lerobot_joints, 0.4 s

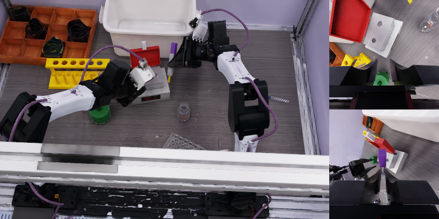R joints 10 112 87 -21 -48 17, 436 -85 168, 32 82 -47, 40 -57 -72, 12. L joints -37 96 59 -6 -1 22, 357 56 103, 60 -43 -68, -75 -59 -28, 39. Camera -391 -88 1284, 50 2 -87, 5 -100 0
{"right_j1.pos": 10.1, "right_j2.pos": 112.4, "right_j3.pos": 87.2, "right_j4.pos": -20.7, "right_j5.pos": -48.2, "right_j6.pos": 16.7, "right_grip.pos": 14, "left_j1.pos": -37.2, "left_j2.pos": 95.8, "left_j3.pos": 59.1, "left_j4.pos": -6.4, "left_j5.pos": -1.1, "left_j6.pos": 22.3, "left_grip.pos": 46}

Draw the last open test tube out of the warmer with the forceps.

{"right_j1.pos": 13.0, "right_j2.pos": 112.6, "right_j3.pos": 83.8, "right_j4.pos": 4.9, "right_j5.pos": -65.5, "right_j6.pos": -6.9, "right_grip.pos": 0, "left_j1.pos": -38.4, "left_j2.pos": 95.7, "left_j3.pos": 58.1, "left_j4.pos": -1.3, "left_j5.pos": 0.9, "left_j6.pos": 27.0, "left_grip.pos": 47}
